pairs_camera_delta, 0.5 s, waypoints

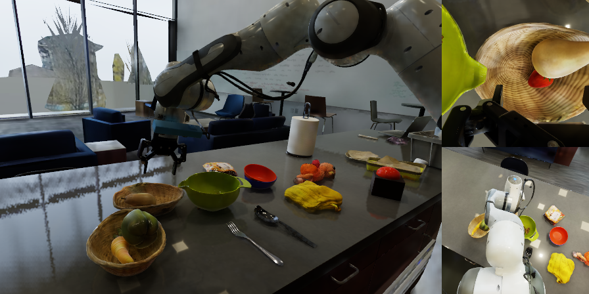R -195 85 822, -19 97 17, -89 -10 -44, 87. Camera 446, 5 -96 -27

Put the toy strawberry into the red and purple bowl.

position x=-14 y=-7 z=+39 rotation rx=-4.4 ry=+0.1 rz=+2.0 grip=+1
